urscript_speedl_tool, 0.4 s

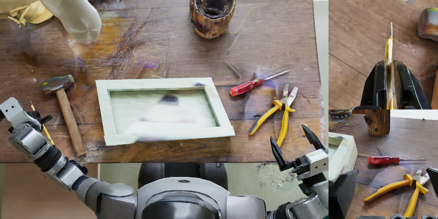R 276 714 19, -33 29 90, 94 1 34, 81. L -453 806 86, -29 83 48, 85 0 52, 8. Camera 858, -6 99 12, 100 6 0

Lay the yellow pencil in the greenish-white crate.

speedl(in_tool([0.000, 0.003, 0.006, 0.12, -0.11, -0.04]), a=5) # right
rq_move(127) # right
speedl(in_tool([0.003, 0.015, -0.024, -0.13, 0.00, 0.20]), a=5) # left
rq_move(255) # left
